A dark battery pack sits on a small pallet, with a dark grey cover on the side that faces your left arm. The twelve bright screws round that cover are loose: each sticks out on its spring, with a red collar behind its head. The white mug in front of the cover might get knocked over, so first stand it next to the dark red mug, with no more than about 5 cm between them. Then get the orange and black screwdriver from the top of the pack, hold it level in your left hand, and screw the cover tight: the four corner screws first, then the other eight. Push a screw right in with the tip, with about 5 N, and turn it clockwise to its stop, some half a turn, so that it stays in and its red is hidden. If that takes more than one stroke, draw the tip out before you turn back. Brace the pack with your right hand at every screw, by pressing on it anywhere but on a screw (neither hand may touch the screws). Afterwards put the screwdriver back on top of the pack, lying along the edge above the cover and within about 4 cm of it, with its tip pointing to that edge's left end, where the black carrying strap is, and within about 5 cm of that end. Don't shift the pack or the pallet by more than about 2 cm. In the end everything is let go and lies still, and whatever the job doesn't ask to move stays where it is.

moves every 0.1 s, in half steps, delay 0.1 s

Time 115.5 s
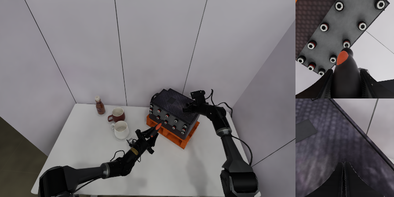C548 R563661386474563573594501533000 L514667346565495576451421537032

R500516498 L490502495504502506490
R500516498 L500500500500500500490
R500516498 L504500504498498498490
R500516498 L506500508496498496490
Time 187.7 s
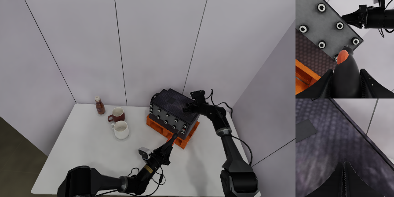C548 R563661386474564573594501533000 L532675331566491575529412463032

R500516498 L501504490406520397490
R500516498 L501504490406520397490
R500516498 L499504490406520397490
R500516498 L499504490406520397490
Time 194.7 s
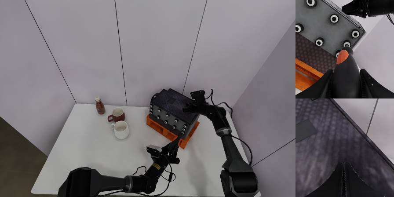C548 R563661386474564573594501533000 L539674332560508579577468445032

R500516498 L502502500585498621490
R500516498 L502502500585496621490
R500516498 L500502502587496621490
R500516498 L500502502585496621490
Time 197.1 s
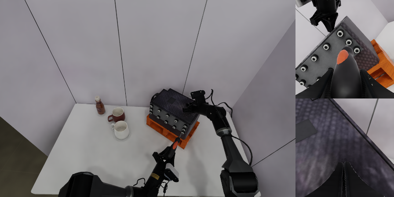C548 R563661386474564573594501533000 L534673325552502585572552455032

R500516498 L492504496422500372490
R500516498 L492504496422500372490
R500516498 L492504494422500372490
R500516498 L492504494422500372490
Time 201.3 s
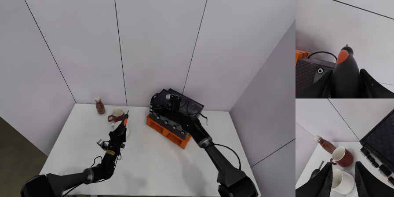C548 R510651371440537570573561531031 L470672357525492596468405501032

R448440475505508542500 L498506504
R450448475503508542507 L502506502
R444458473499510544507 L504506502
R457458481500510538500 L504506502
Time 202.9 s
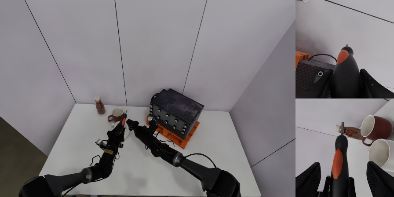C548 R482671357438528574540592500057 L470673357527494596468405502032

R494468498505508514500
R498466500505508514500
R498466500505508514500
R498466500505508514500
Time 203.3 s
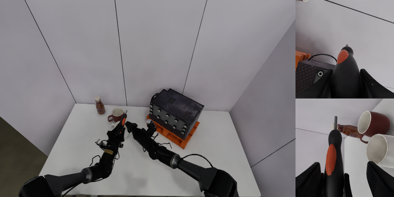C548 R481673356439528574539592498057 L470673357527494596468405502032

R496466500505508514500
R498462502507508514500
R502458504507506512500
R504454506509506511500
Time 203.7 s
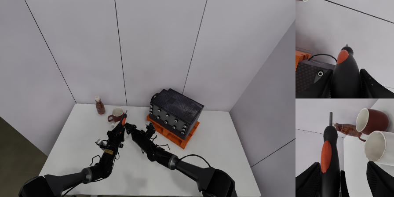C548 R480675355440528575538592495057 L470673357527494596468405502032

R504452506509506510500
R504450506509506510500
R504450506511504509500
R504454504509504510500
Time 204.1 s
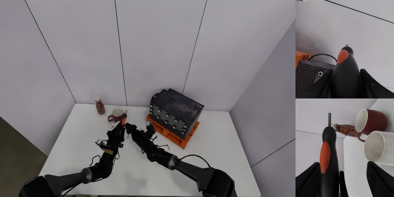C548 R480674356441527576537593495057 L470672357527493596468405502032

R502460502506502508500
R500470500504500506500
R500484500
hold
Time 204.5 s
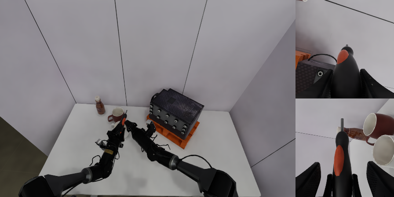C548 R480669356440523577534594498057 L470672357527493596468405502032

hold
hold
R495502512
R489502523500502500500
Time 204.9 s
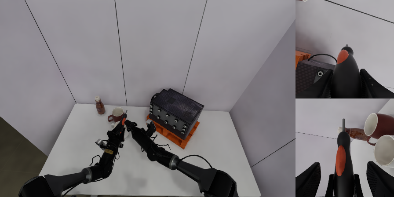C548 R480668356440522577533594498057 L470672357527493596468405502032

R480506539
R477518545
R484522539
R484524533
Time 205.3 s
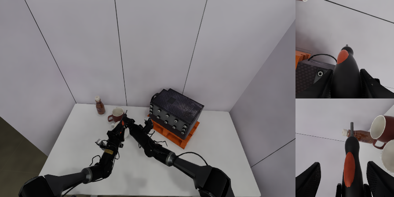C548 R476667362440520578532595500057 L470672357527493596468405502032

R484522529
R484522527
R491522521
R493522518
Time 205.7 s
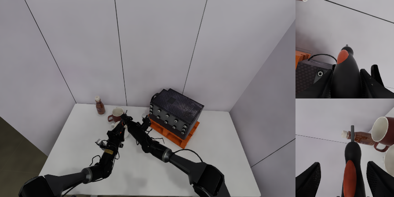C548 R474668366440521578532595500057 L470672357527493596468405502032

R493520516
R491520519
R489522519
R491522519
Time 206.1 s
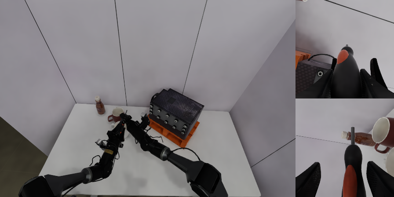C548 R472669367440521578532595500057 L470672357527493596468405502032

R495520514
R499518510
R500516506498500496460
R500518506498500496460
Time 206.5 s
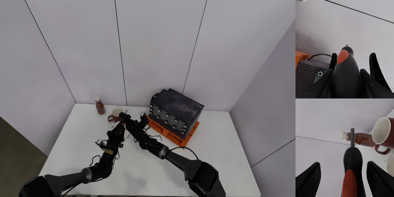C548 R472669369440521578533595500044 L470672357527493596468405502032

R500518506496500498460
R498508502498500500476 L502508498
R498504500498500500477 L502508498
R498504500498500500478 L502506498
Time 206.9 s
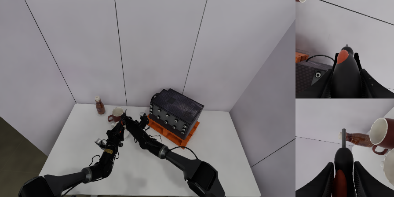C548 R472671369441522577534594499024 L470672357526492596468405501032

R500504500498500500478 L502506498
L502506498
L502506498
L502506498
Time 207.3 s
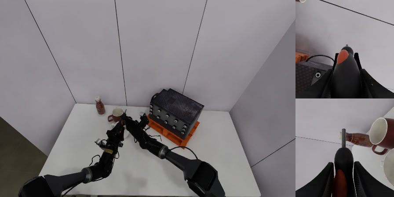C548 R472671369441522577534594499024 L469672357526493596467405501032

L502504500
hold
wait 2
L502502500500500500528
L502502500500500500528
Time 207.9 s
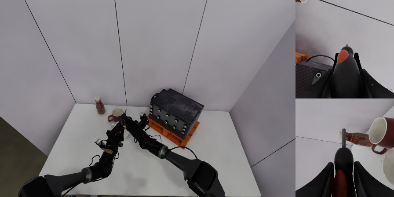C548 R471672369441523577534594498024 L470672357526493596468405502045

L502502500500500500524
R500494500 L496500500500500498505
R502494500 L496498500
R502494500 L496498500
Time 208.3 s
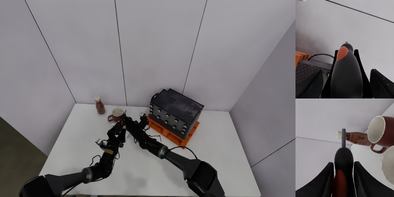C548 R471672369441524577533594497024 L471672357527493596469405502059

R502494500 L494498502
R500494500 L489500481
R500494500 L485502457
R504480504508494494490 L480504441
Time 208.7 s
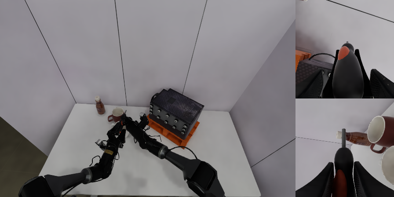C548 R471672369441524577534594497024 L470673354528494596468405503059

R506464508511490489490 L476500437
R513444513521482483490 L480498459
R517424515527476476490 L487494479
R523422515528474472490 L492494494
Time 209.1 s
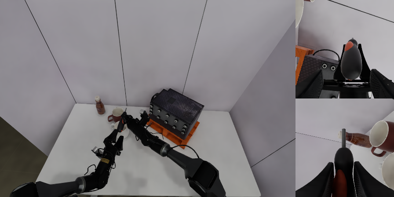C548 R474666372436522573542590510024 L468674346528494596468405503059

R525426513530472468490 L494494498
R529436510530474464490 L494494498
R531444508530476462490 L494494498
R537452508530478462490 L496494498
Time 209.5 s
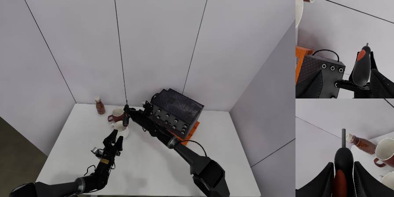C548 R479656375430524567555578530024 L467673346527493596468405502059

R541456508528480462490 L498498500
R543462507528482460490
R547464507528484460490
R549470507528484458490
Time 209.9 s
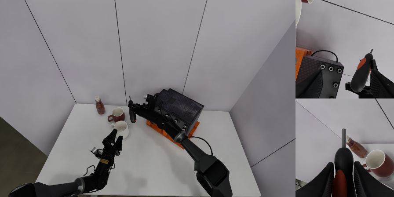C548 R485652377428529563564562545024 L467673346527493596468405502059

R553472509526484458490
R555476509526486458490
R559480509525486456490
R561484510523488457490
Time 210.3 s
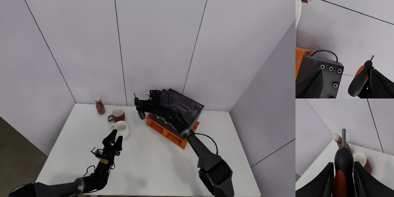C548 R495648379431538561572536559024 L467673346527493596468405502059

R563486510521488455490
R567490510521490455490
R567496512519490455490
R571502514517490455490
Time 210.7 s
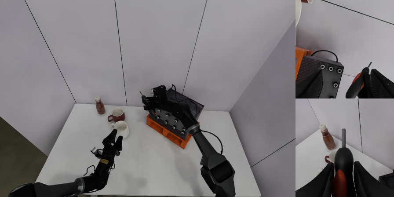C548 R506646381437547562574510567024 L467673346527493596467405502059

R573500514515490453490
R569506514513492455490
R561512512510492459490
R553512511508494465490
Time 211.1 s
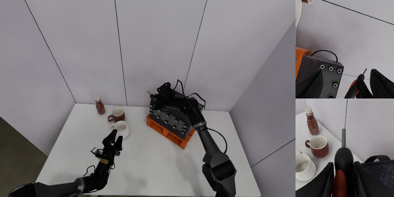C548 R517646383446556563569488571024 L467673346527493596467406502059

R543512509504496474490
R535510508503496480490
R528508506503498484490
R522506507503498486490
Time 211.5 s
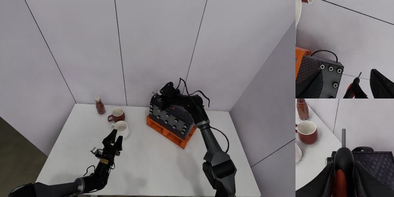C548 R522647384450560563566479572024 L467673346527493596467406502059

R520506505501498488490
R520504505501498488490
R520506505501498488490
R516506507501500490490
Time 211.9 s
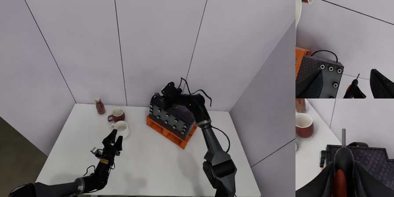C548 R525647384453562563563474573024 L467673346527493596467406502059

R510506505500500494490
R504504506
R502504504
R500504504
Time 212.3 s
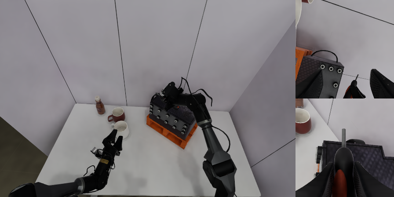C548 R527647384455563563562472573024 L467673346527493596467405502059

R500504504
R500504504
R500504502
hold
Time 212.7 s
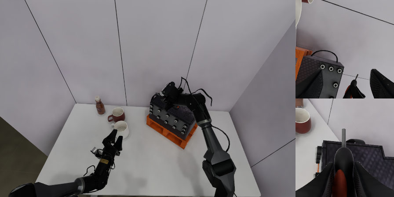C548 R527647385455563563562472573024 L467673346527493596467405502059

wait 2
R502506502498502498490
R502512502
R500512502
R498514502496502496490
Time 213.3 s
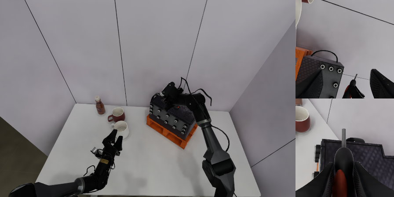C548 R527649385456564562562472573024 L467673346527493596467405502059

R498514502496502496490
R500516502496504496490
R500516500496502496490
R496518500496502496490
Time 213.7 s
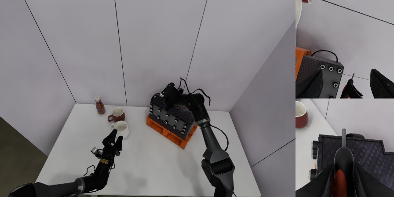C548 R529650386459566563563471572024 L467673346527493596467405502059

R494522498494502496490
R492526498494502496490
R492522496494502498490
R492522496
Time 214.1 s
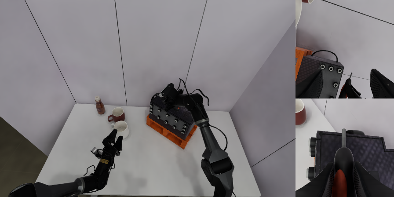C548 R529654386461569561563471572023 L467673346527493596467405502059

R492520498496500500490
R492516498
R492510498
R492510498500500500490
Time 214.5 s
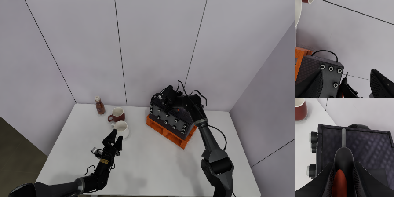C548 R529657386462570560563472572024 L467673346527493596467405502059

R492510496
R492516496
R492522496498498498490
R492524496
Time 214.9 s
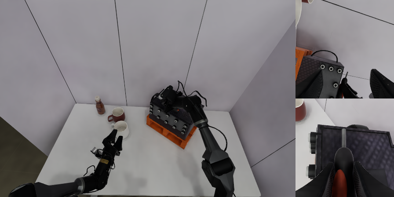C548 R529656386462569562564471572024 L467673346527493596467405502059

R492524496
R500500500500500500490
hold
hold
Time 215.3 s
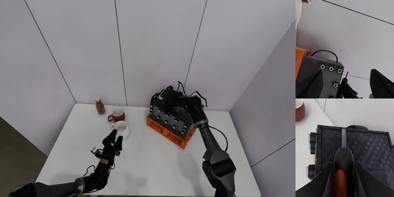C548 R529656386462569562564471571024 L467673346527493596467405502059

R498502498
R496502498500500500514
R498502498500500500514
R498502500500500500512
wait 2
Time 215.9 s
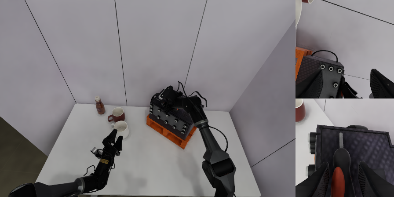C548 R529657386462569562564471571036 L467673346527493596467405502059

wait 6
R504492494500500500506
R507484488500500500506
R516466473500498502514
R526448458502498502511
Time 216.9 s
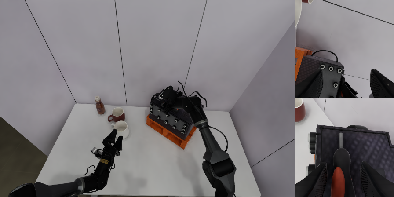C548 R529655385462569562564471571046 L467673346527493596467405502059

R536426438507496510506
R544410425513492517500
R533432444509494515500
R514460471507496510500
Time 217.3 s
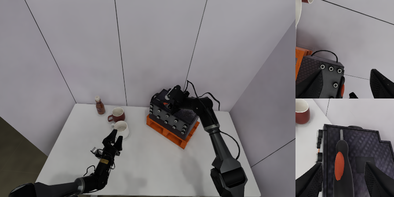C548 R535643375457563565563470571051 L467673346527493596467405502059

R504486492
hold
hold
R498496496
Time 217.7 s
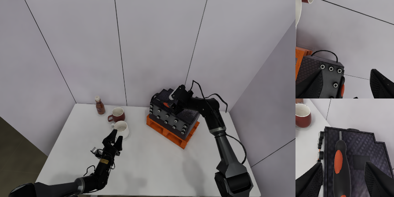C548 R536642375456562565563470571051 L467673346527493596467405502059

R498496498
hold
hold
hold
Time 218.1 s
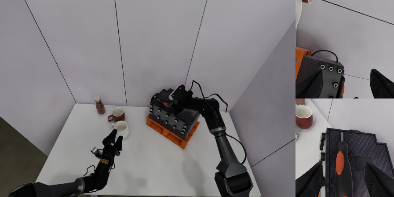C548 R535641374455562565564471572051 L467673346527493596467405502059

hold
hold
hold
hold
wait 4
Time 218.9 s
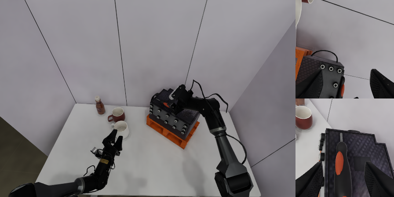C548 R536641374455561565564471572051 L467673346527493596467405502059

hold
hold
hold
hold
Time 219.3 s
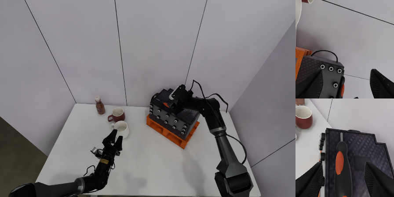C548 R536641374455562565563471572051 L467673346527493596467405502059

hold
hold
hold
hold
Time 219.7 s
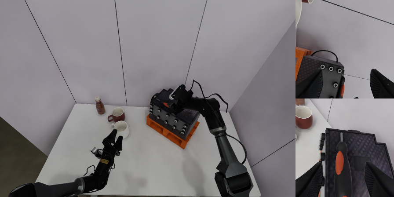C548 R536641374455562565563471572051 L467673346527493596467405502059

done
